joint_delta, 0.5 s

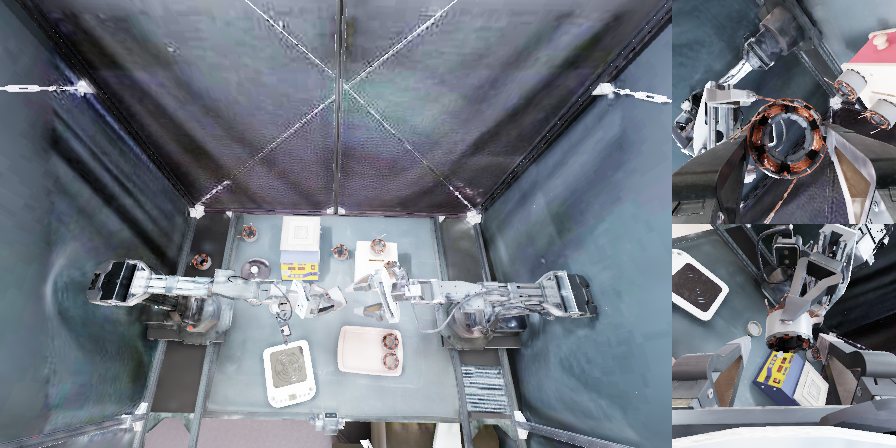R joints -2 -27 31 1 22 129, -4 -51 332, 0 89 -46, 63 35 69, 65. L joints 0 -16 28 -1 14 127, 3 -1 308, 0 -90 -44, 60 35 -72, 57. Camera -178 5 1151, 44 0 -90, 2 -100 1

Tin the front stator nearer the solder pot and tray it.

R497497504499500499500 L496495505493494501487
